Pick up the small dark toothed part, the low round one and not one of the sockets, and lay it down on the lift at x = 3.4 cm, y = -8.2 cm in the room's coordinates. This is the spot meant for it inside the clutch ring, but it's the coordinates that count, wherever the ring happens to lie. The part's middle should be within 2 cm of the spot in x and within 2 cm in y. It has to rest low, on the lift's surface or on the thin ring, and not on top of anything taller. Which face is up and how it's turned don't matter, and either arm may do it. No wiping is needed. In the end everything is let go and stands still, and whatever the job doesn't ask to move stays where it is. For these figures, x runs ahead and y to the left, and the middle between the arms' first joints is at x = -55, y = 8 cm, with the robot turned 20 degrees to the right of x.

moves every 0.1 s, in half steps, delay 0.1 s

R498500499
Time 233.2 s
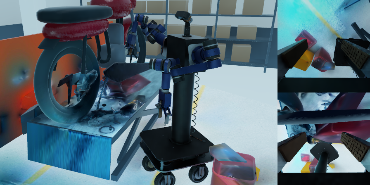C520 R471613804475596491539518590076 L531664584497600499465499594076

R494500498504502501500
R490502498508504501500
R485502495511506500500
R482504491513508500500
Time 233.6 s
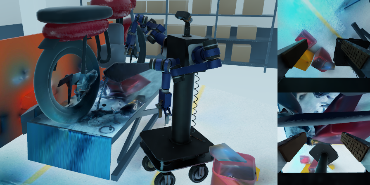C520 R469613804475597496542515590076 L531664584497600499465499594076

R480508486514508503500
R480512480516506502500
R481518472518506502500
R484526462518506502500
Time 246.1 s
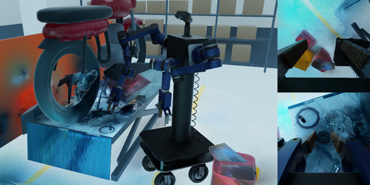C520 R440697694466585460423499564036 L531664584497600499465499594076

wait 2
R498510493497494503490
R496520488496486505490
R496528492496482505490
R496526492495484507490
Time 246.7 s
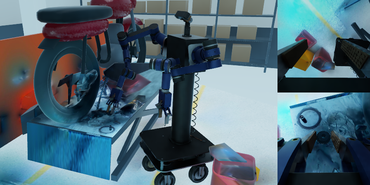C520 R439699691467583456419499558036 L531664584497600499465499594076

R496526494497484508490
R496526492496482505490
R496526492496484505490
R496526494495484507490
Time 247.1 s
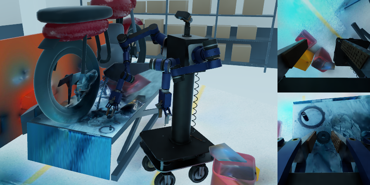C520 R438704689469580449412496547036 L531664584497600499465499594076

R500526494495484507490
R497528497498484506490
R497526497499488504490
R499524497497494501490
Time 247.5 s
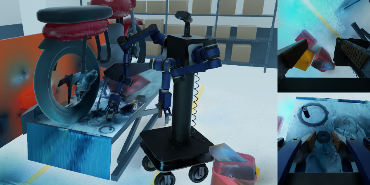C520 R438710688472577443407493536036 L531664584497600499465499594076

R501520498
R500514500
R500506500500500500514
R500502500500500500514
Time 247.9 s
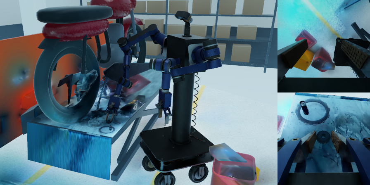C520 R438713687473576442406493534037 L531664584497600499465499594076

R500502500500500500513
R502500501500500500505
hold
hold
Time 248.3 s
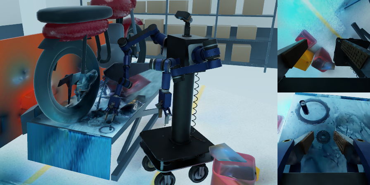C520 R438713687473576441406493534048 L531664584497600499465499594076

hold
R500490500502500501500
R501480503504500499500
R502474505503500499506
R502474507503500499506
R501476509503500499507
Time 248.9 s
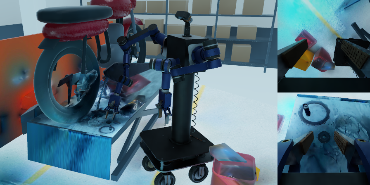C520 R439710688474578443406493534051 L531664584497600499465499594076

R503474510503500499500
R504476512503500499505
R502476511503502499500
R500488506
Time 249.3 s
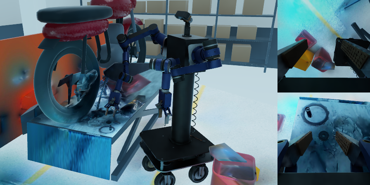C520 R439705690474579445406493534057 L531664584497600499465499594076

R499494502
hold
hold
hold
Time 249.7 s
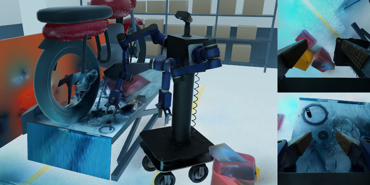C520 R439704691474580445406493534057 L531664584497600499465499594076

hold
R500494513503502499500
R499480542506508494500
R499464578510516489500
R507454605514520486500
R519450611514518486500
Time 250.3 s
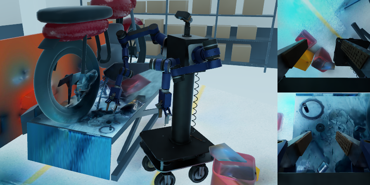C520 R440699703475585453409496542057 L531664584497600499465499594076

R524456598513516488500
R517472566510510491500
R506488525
R497498503
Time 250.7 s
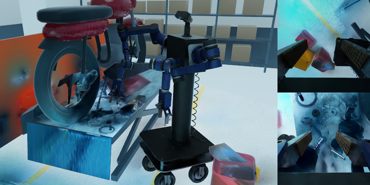C520 R444692720478590462414500550057 L531664584497600499465499594076

R500500500
hold
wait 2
L494502500
L479508499498504499500
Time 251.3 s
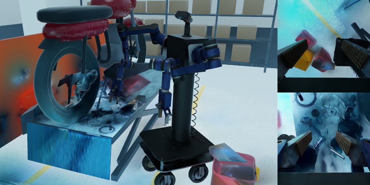C520 R444691721478590462414500550057 L530664584497600500465499594076

L456516497496510501500
L434524499494516500500
L413530505491520501500
L395538513490522503500
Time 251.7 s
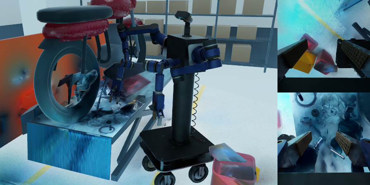C520 R444691721478590462414500550057 L519668584496600496473503596076

L379544528492526504500
L368550548492528505500
L359554566493530508500
L356560590497534509500
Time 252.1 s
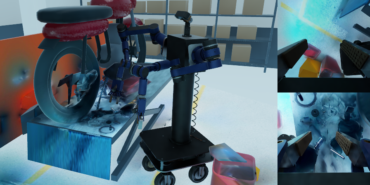C520 R444691721478590462414500550057 L492677591490599490492510599076

L358560614498534512500
L365560636502532513500
L377558657503532514500
L395554670507532515500
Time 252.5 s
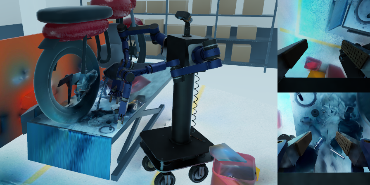C520 R444691721478590462414500550057 L461690616478597493515511598076

L417548676510530514500
L431544683512526513500
L450534678513524511500
L468526665513522511500
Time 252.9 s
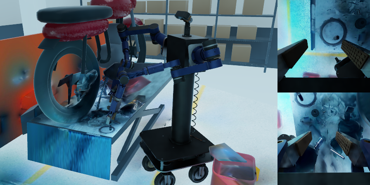C520 R444691721478590462414500550057 L443699655467594506535507594076

L483520647512518509500
L493514619511514506500
L498510589509510505500
L499506551506506502500
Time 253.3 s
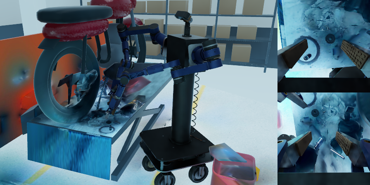C520 R444691721478590462414500550057 L439703683463591517546502589076

L502502518
hold
hold
hold
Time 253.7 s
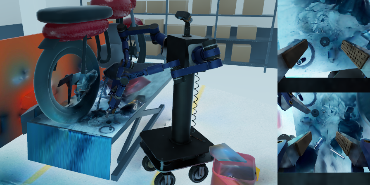C520 R444691721478590462414500550057 L439704687463591520547500588076

hold
L497512501501500503492
L496522505502500505492
L498526506502500505485
L499528504502500505491
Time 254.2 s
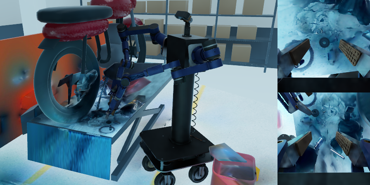C520 R444691721478590462414500550057 L438706688460589521547500588067

L499528504502500505492
L497528503504500506500
L497526503
L497524501501500503500
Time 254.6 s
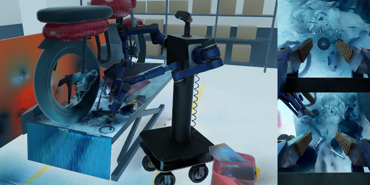C520 R444691721478590462414500550057 L438712689457587523548500588057

L497518501
L497512501
L498506499500498500460
L501502498500498500460
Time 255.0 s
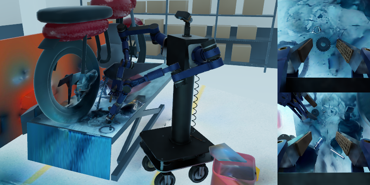C520 R444691721478590462414500550057 L437715689456587523547501588052

L500500500500500500460
L500500500500500500464
L500500500500500500464
L500500500500500500464
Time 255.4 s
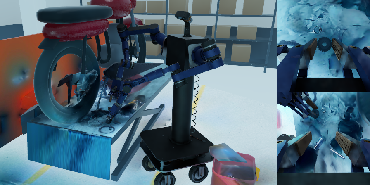C520 R444691721478590462414500550057 L437715689456587523547501588037

L501490498499500497490
L501480498
L499476497499500497490
L499476497498500495490
L498476495
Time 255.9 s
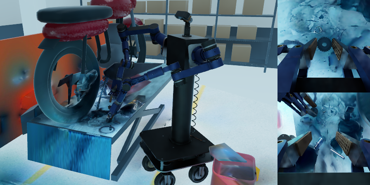C520 R444691721478590462414500550057 L438712689458588522547500588037

L498474495497500497490
L498476495
L496476494497500497490
L499486496
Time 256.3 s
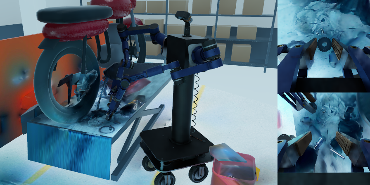C520 R444691721478590462414500550057 L437707687460590520547501588037

L500496500
hold
hold
hold
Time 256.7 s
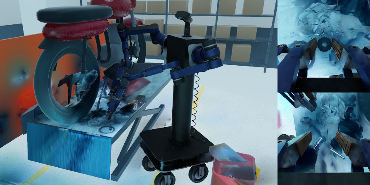C520 R444691721478590462414500550057 L437706687461590520547501588037

L497498490502494501490
L495498479501486503490
L494500475501482503490
L496500477501482503490
L494500475499482502490
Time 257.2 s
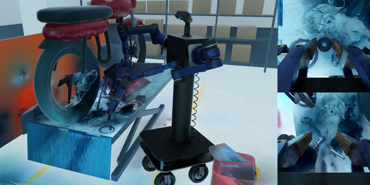C520 R444691721478590462414500550057 L436705683458589516537501593037

L496500477499484502490
L496500475501484503490
L496502475501482503490
L496502475499482502490
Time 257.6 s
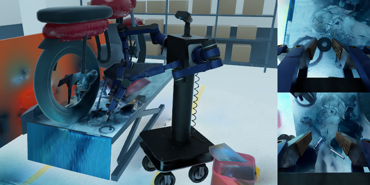C520 R444691721478590462414500550057 L434705677454588511525501597037

L496502475499484502490
L496504475501484503490
L496504475501482503490
L496506475499482502490
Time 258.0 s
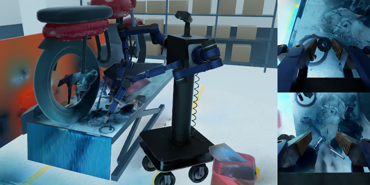C520 R444691721478590462414500550057 L433705672451587505511501599037

L496506477499484502490
L496508477502486501490
L496510475502486501490
L496512475499490502490
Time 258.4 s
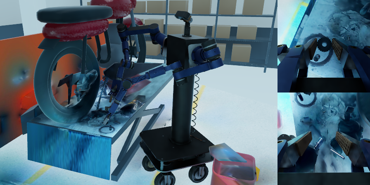C520 R444691721478590462414500550057 L432707667450587499499500600037

L499514478
L499516480
L498518482
L501520485
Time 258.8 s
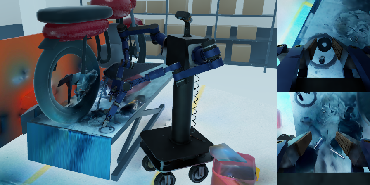C520 R444691721478590462414500550057 L432710662450586498496501600037

L503520491
L502516494
L501512498
L501506498500500500514
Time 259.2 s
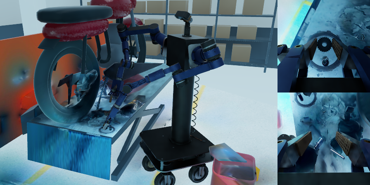C520 R444691721478590462414500550057 L432713661450586498496501600037

L503502499500500500514
L500500500500500500513
L500500500500500500505
hold
